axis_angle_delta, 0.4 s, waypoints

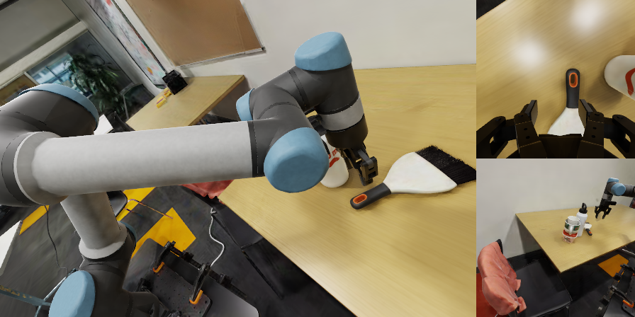R 528 -471 189, -1 0 -100, 72 69 -1, 52. Camera 184 -628 628, 46 69 -56, 48 -73 -50

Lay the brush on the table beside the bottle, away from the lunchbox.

done
